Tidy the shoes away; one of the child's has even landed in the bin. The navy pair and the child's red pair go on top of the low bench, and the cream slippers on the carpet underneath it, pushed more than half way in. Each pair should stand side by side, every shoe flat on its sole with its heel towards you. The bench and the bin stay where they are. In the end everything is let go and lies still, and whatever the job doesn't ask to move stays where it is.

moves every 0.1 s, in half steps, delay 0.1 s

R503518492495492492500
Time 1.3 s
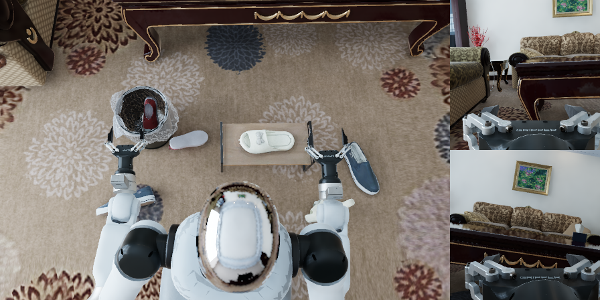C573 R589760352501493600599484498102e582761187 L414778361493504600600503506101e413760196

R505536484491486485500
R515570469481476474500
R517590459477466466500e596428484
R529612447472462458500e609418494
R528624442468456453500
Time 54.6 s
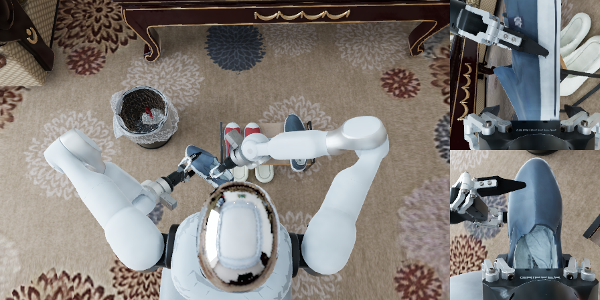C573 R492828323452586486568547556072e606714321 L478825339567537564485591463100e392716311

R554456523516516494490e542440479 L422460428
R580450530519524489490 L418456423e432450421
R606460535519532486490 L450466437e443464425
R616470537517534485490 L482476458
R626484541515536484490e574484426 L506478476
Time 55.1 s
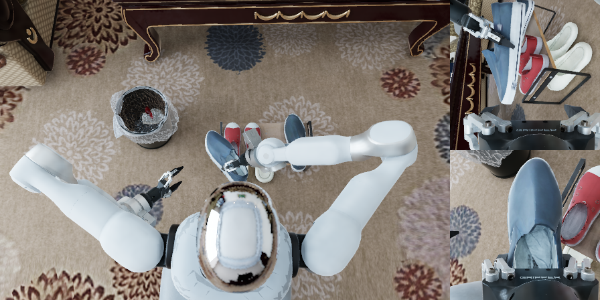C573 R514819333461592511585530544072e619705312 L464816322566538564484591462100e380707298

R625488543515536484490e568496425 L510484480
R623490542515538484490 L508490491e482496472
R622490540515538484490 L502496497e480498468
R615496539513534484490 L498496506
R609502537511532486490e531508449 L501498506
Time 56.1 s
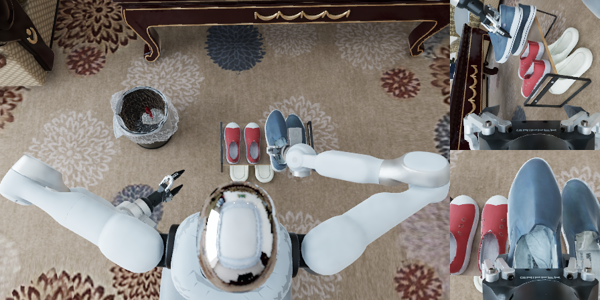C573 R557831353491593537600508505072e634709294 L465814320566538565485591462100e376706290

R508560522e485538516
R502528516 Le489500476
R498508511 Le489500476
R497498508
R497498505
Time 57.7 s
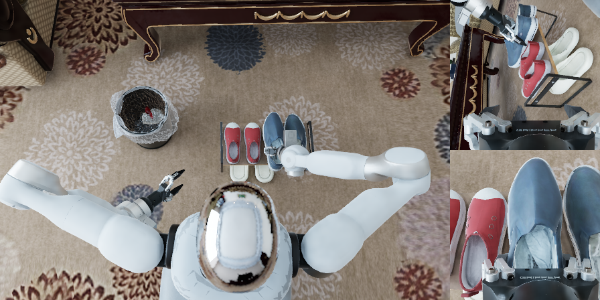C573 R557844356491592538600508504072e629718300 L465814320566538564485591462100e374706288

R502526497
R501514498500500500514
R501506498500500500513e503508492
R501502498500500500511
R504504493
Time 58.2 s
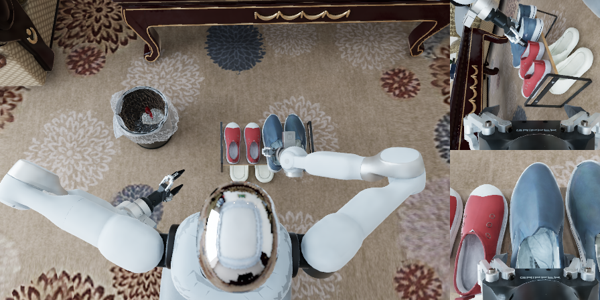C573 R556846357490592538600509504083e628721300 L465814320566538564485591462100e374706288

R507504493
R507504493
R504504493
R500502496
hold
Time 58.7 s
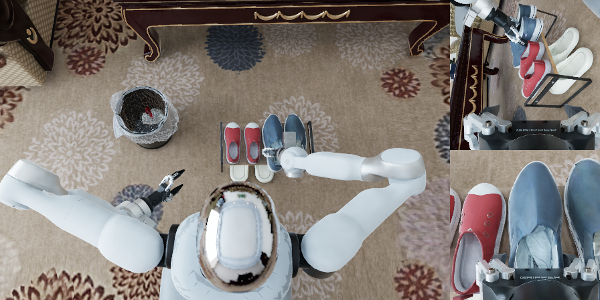C573 R557847356491592538600508504083e629720299 L465814320566538564485591462100e374706288

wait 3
R503484492
R504466486
R505434477
R503414469
R508392462501500503518
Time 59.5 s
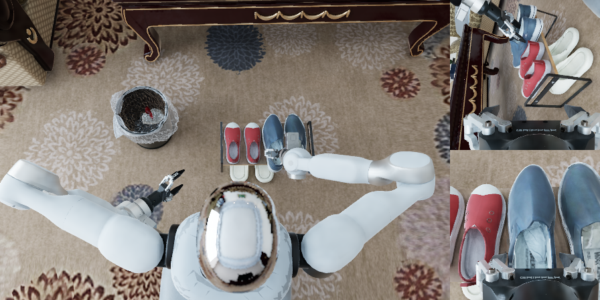C573 R560836351492592537600507504083e634715292 L465814320566538564485591462100e374706288

R512376460501500503518e550458411
R540396471503500499513e550466394
R561426482
R601464480
R625484480503502502500
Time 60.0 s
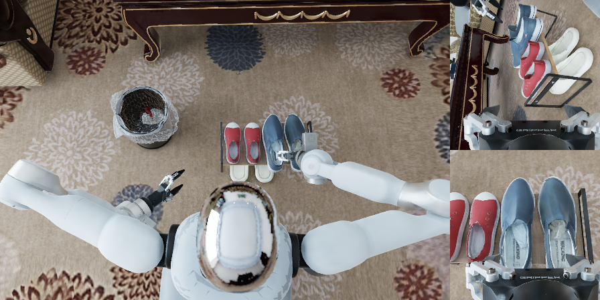C573 R573815343492592538600507505101e644705268 L465814320566538564485591462100e374706288

R631500475
R624502478499504502500
R594500484
R572500492
R532498499
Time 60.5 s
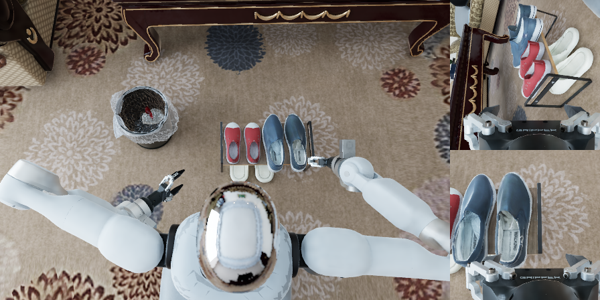C573 R599815337491592537600509504101e647701242 L465814320566538564485591462100e374706288

R514498504
R500498504
R500498504
R500498504
R500498504
R500498504
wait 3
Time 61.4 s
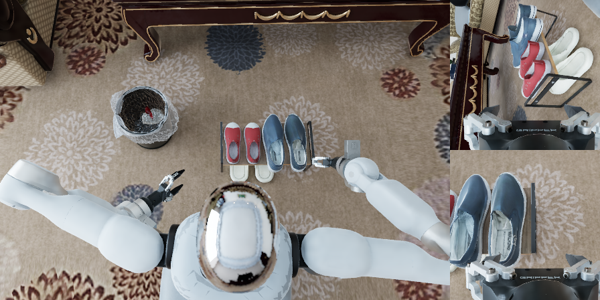C573 R601815338491592538600508503101e647701240 L465814320566538564485591462100e374706288

hold
hold
hold
hold
hold
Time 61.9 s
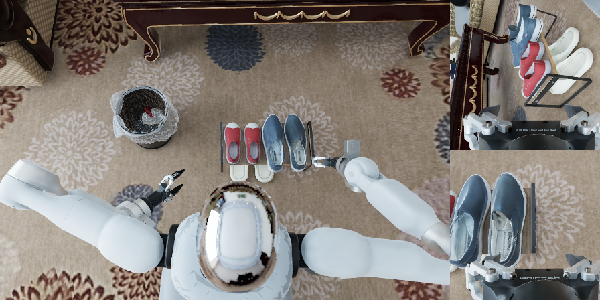C573 R601815338491592538600508503101e647701240 L465814320566538564485591462100e374706288

hold
hold
hold
hold
hold
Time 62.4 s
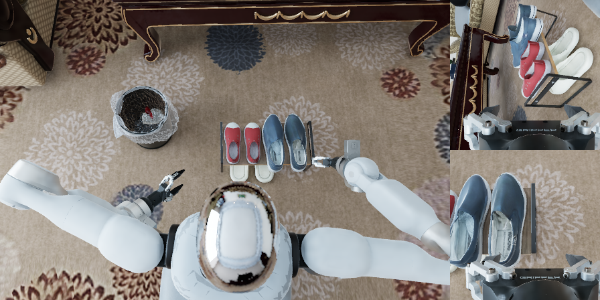C573 R601815338491592538600508503101e647701240 L465814320566538564485591462100e374706288

done
